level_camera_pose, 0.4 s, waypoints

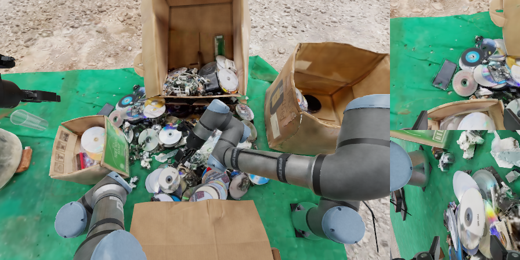R -80 763 166, -55 60 -59, 45 80 40, 62. L -500 483 323, 2 88 47, 100 -2 -1, 88. Camera 889, -1 92 39, 100 1 0
R480691291445560441545580540062 L375621331502588547600498499088

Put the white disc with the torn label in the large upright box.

R479693290445560441545580540062
